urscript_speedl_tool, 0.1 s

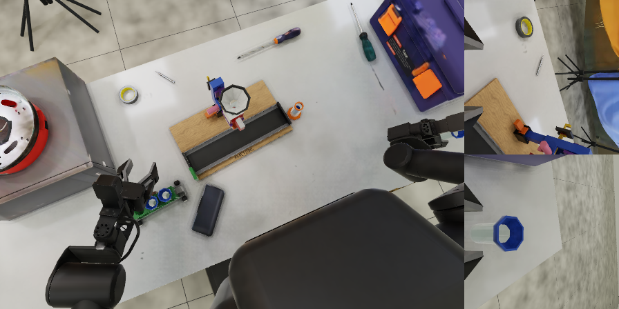R 687 846 229, 86 50 12, 13 0 -99, 43. L -241 703 104, 10 53 84, 99 0 -12, 60. Camera 893, 0 98 19, 100 0 0

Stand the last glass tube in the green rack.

speedl(in_tool([-0.005, 0.003, 0.058, 0.00, 0.00, 0.00]), a=5) # right
rq_move(153) # right
speedl(in_tool([0.000, 0.000, 0.000, 0.00, 0.00, 0.00]), a=5) # left
rq_move(111) # left
